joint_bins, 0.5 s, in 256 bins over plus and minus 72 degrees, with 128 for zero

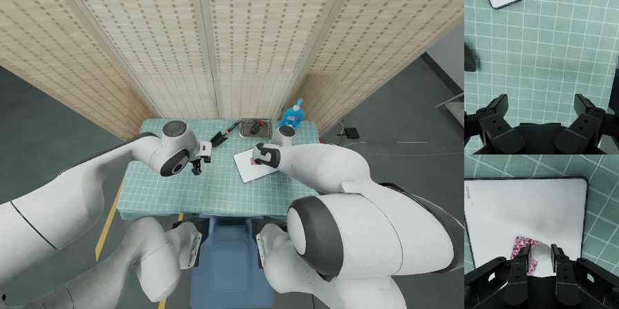R joints 25 9 -23 -145 9 151 19, 453 -241 89, -3 2 -100, -94 -33 2, 26. L joints -51 -30 37 -153 22 126 11, 369 156 236, -1 0 -100, -100 -5 1, 85. Camera 152 -25 891, 38 2 -92, 2 -100 -1

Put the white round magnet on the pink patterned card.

124 139 140 132 133 136 131 0 128 128 128 128 128 128 128 254
